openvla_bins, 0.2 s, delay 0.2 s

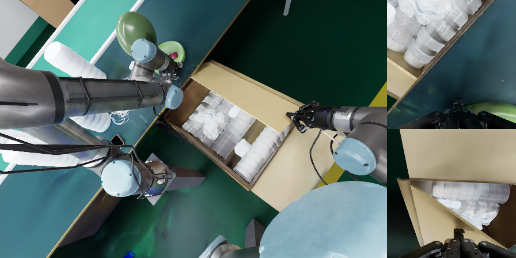R 381 -54 668, -35 -14 93, -52 85 -7, 0. L -85 -293 855, 27 -11 96, -95 11 28, 0. Camera 698, -31 -26 -92

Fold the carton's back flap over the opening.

128 133 134 126 133 127 0 128 128 128 128 128 128 1
